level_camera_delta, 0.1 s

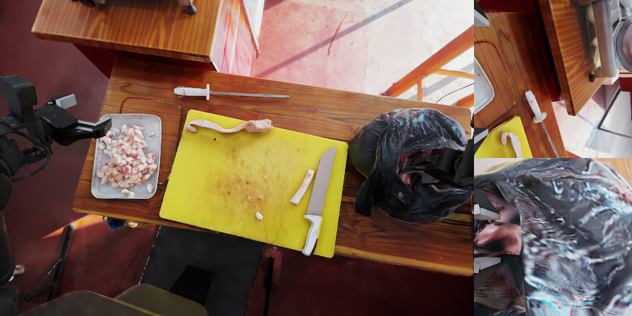R 465 579 71, 0 100 0, 88 0 -48, 46. L -349 536 231, 44 60 67, 85 -2 -53, 107. Camera 734, 0 98 19, 100 0 0

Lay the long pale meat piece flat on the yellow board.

R498515500500500501499
